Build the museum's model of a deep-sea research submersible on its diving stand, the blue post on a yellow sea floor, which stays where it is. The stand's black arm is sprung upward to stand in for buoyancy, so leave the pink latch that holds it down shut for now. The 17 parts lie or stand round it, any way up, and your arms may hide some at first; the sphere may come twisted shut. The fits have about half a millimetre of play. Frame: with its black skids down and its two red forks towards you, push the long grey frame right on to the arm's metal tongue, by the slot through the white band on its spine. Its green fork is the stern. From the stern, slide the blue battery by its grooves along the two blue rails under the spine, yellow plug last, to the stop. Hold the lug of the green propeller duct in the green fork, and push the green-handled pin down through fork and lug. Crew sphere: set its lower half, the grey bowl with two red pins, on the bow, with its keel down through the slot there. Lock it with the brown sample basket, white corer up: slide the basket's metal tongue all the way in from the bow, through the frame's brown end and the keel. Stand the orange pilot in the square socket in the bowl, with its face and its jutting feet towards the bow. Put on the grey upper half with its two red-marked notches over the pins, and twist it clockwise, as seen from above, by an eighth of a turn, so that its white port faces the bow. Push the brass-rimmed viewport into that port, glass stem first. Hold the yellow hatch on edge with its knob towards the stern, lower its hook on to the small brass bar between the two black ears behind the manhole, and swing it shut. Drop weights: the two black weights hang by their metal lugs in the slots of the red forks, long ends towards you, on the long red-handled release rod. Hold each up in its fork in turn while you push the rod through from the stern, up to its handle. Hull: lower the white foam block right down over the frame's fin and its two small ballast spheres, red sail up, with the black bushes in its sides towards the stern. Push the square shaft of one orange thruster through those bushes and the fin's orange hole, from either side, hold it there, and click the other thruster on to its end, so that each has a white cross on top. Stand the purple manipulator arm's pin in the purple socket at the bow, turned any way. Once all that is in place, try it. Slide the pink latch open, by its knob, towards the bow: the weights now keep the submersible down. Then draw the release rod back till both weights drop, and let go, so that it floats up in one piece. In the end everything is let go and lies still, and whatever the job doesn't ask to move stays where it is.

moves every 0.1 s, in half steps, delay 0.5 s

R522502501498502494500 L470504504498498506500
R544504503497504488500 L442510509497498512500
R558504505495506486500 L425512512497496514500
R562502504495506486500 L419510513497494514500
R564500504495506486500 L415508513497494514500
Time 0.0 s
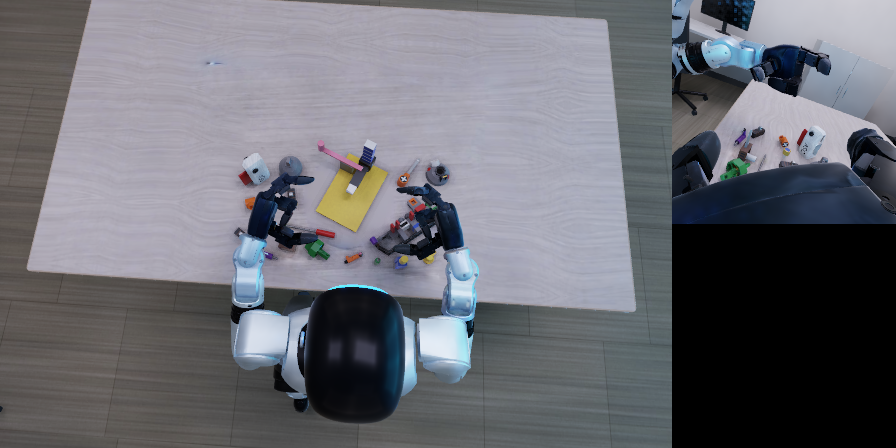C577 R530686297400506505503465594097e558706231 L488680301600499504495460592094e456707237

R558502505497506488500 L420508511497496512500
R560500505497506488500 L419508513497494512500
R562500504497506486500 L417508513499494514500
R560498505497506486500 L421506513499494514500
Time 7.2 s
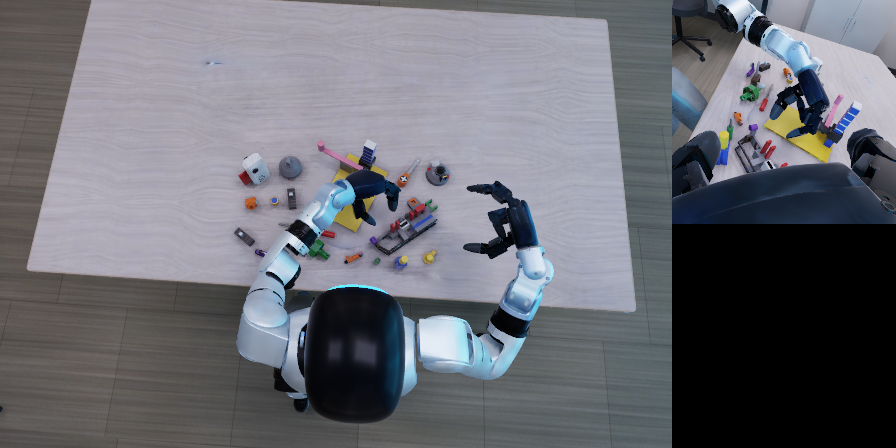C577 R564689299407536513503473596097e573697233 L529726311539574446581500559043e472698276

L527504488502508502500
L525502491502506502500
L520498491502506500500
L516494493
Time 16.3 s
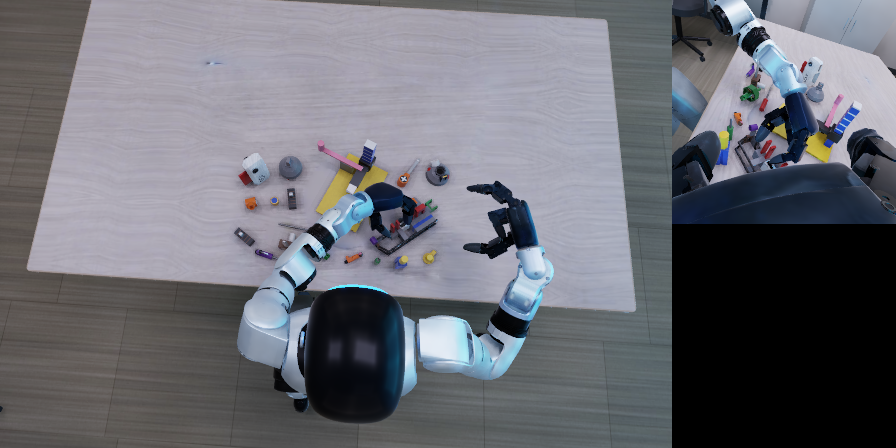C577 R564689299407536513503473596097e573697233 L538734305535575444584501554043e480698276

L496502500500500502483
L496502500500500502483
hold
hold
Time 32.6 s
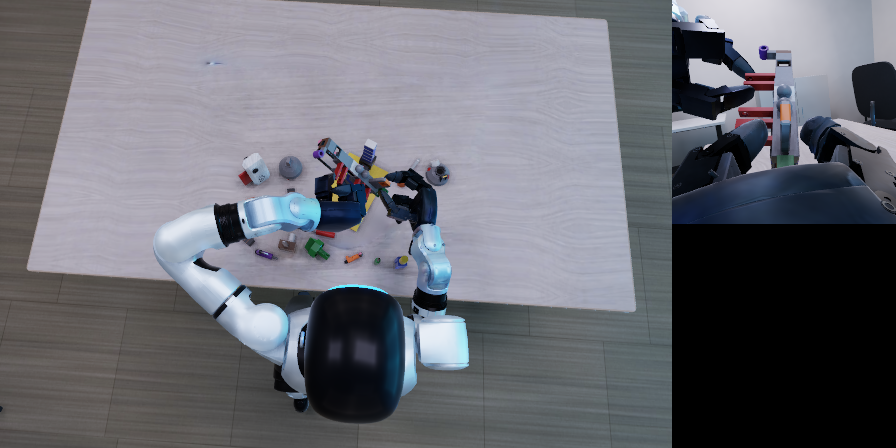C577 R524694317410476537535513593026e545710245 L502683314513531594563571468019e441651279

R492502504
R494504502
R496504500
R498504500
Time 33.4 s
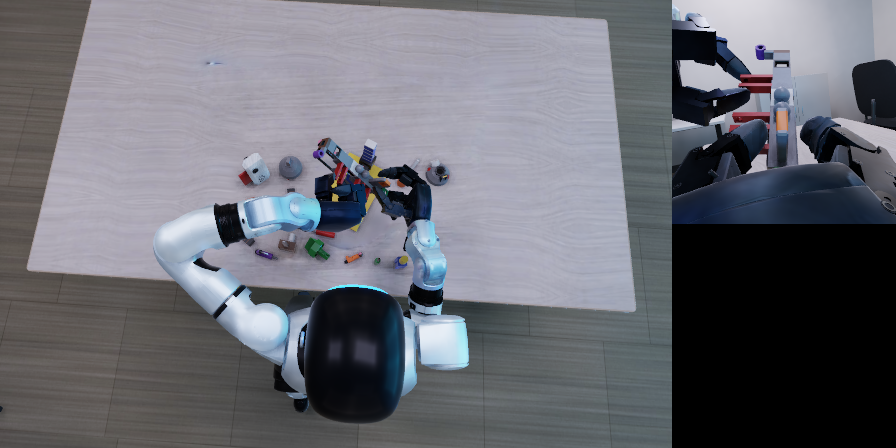C577 R522694319410476537535513593026e544709247 L502683314513531594563571468019e441651279

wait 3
R498502500502498498500
hold
R498500500502498500476
R500498500502500500476
R500500500500500500484
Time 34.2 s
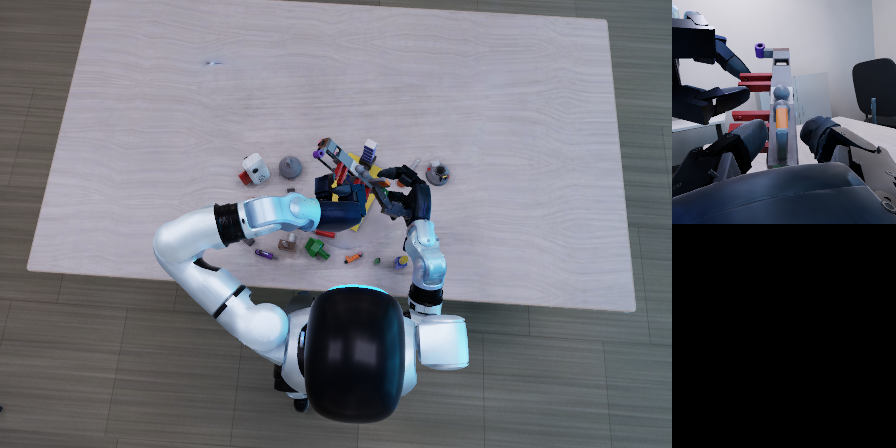C577 R522694319410477537535514593025e544709247 L502683314513531594563571468019e441651279

hold
hold
hold
hold
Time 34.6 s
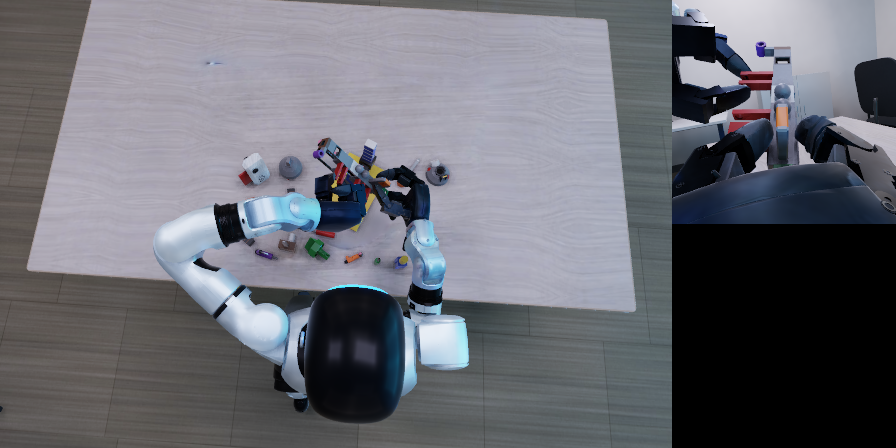C577 R521694319409476535533514593007e544709247 L502683314513531594563571468019e441651279

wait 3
L500500500500500500516
L500500500500500500516
L499496488500500500513
L497494480500500500508
L499494480498502500506
L499496480498502500505
L499498482498500502505
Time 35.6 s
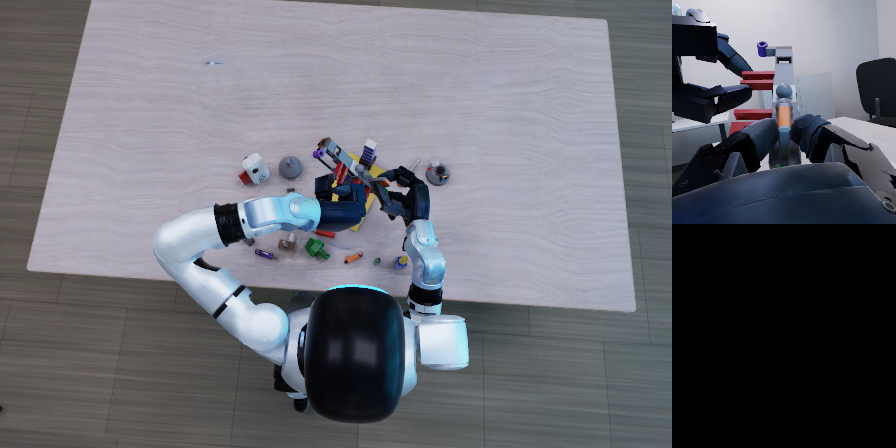C577 R521694319410477536534514593007e544709247 L502683314513531594563571468021e441651279

L499498480498500502505
L499498480498500502505
L497500480498500500505
L497500480498502500505
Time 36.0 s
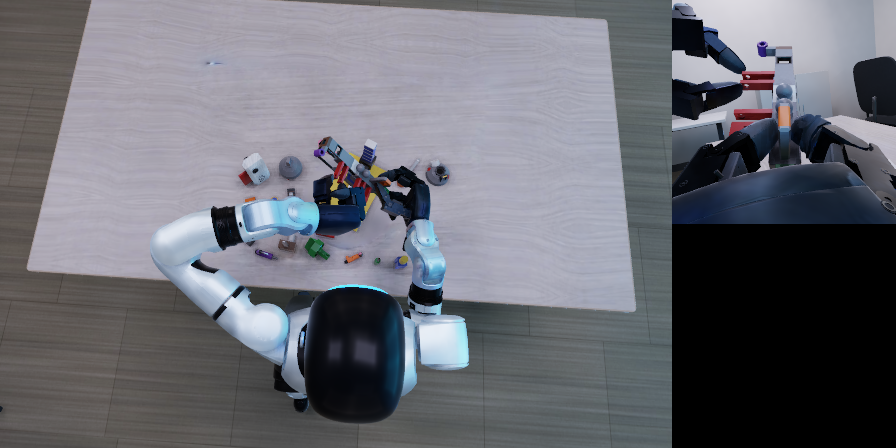C577 R521695319410477537534514593007e544709247 L501681311513531594564570468024e440650278

L499500486498502500505
L502502492
L502502496
L500504496
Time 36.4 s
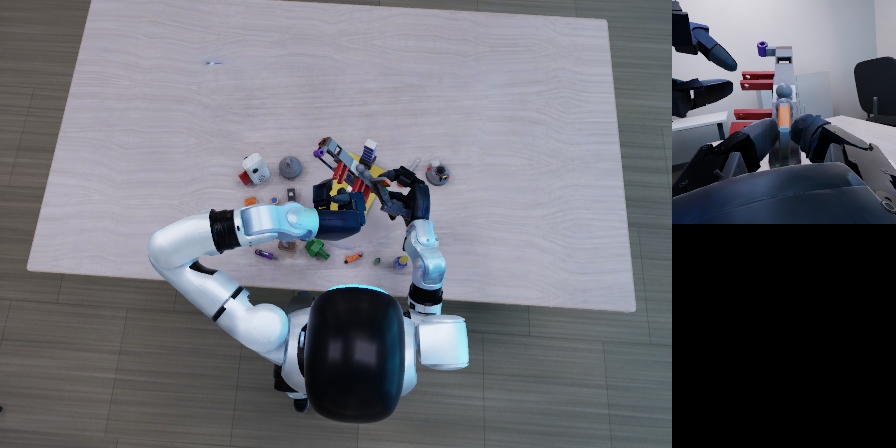C577 R521695319410477536534514593007e544709247 L501680309513531594564570468025e439650277

L500504496
L500504496
L500504498
L500504498
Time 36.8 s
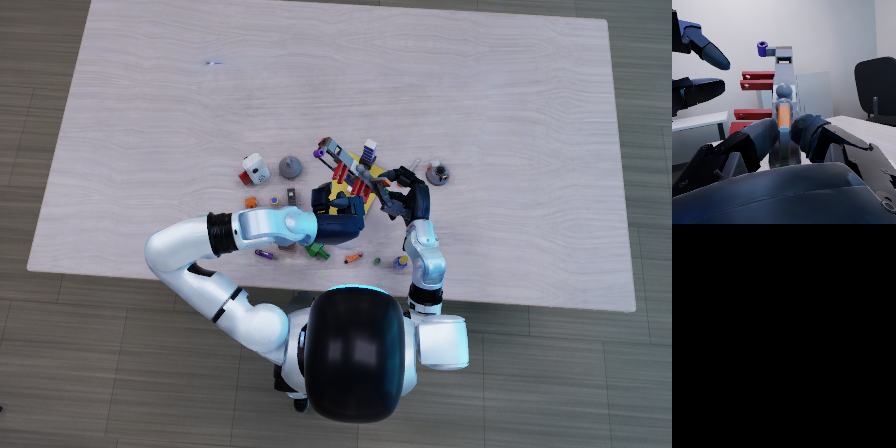C577 R521695319410477536534514593007e544709247 L501680307513531594564570468025e439649276

L500504498
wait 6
L490504493496496498500
L477504487496492496500
L456516497489484487500
L442526507485478481500
L459520510489484483500
L459518512491486482500
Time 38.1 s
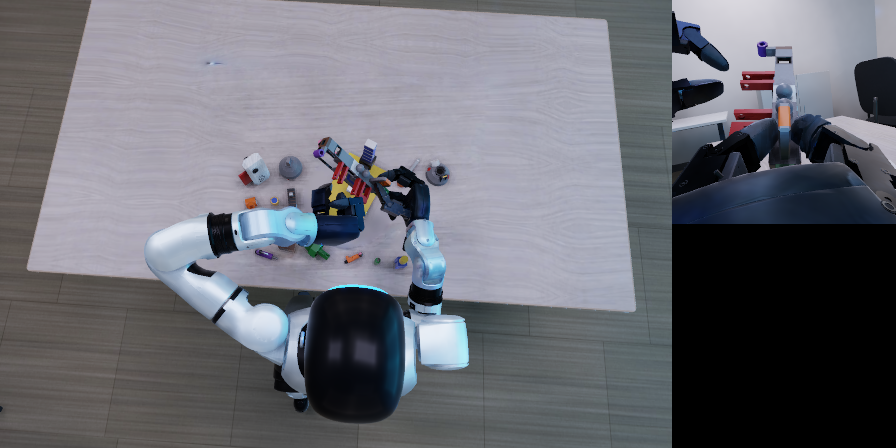C577 R521694319410477536534514593007e544709247 L500680307513532594564570468025e437650275

L449524517487482481500
L451520517491482484500
L453520519491482484500
L445526519487480481500
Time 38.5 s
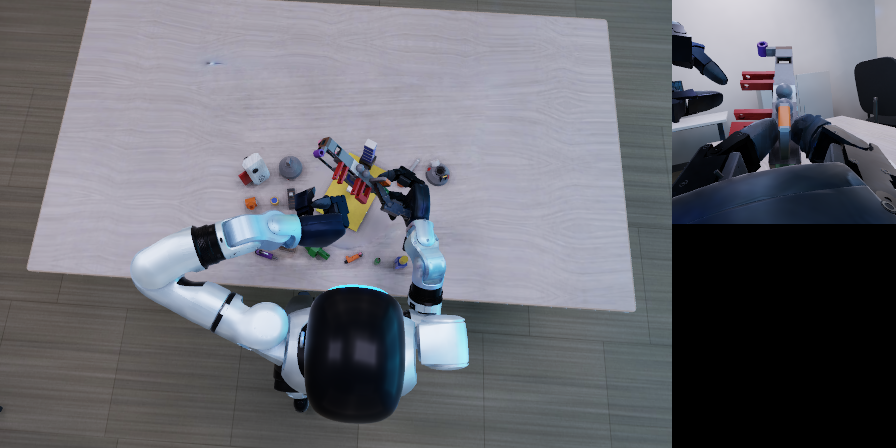C577 R521694319410477536534514593007e544709247 L491684307503539592573562471025e433651268

L451522517489480485500
L449522517489480483500
L445526517487478481500
L449524517487480485500
